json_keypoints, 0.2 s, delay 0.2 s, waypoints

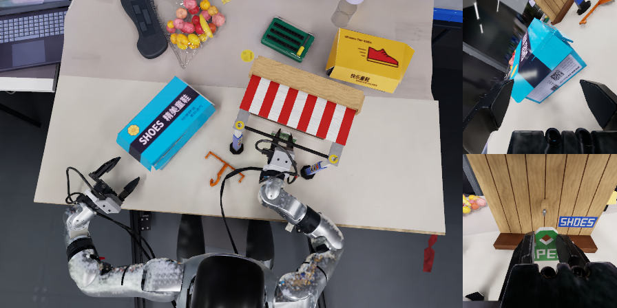R 389 -90 111, 98 -12 -16, -12 -99 0, 26. L 224 323 77, 84 -52 -17, -46 -48 -75, 83. Camera 154 24 919, 19 3 -98, 17 -99 1
{"right": {"points": [271.1, -75.6, 130.4, 391.4, -67.0, 111.1, 386.0, -112.3, 111.2]}, "left": {"points": [124.2, 385.2, 97.3, 201.1, 297.8, 38.2, 247.8, 347.3, 115.1]}}

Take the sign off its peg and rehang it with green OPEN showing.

{"right": {"points": [287.8, -70.7, 132.0, 407.8, -75.7, 115.4, 401.5, -109.8, 115.7]}, "left": {"points": [122.3, 386.6, 96.2, 199.6, 300.5, 35.6, 246.7, 350.4, 112.7]}}
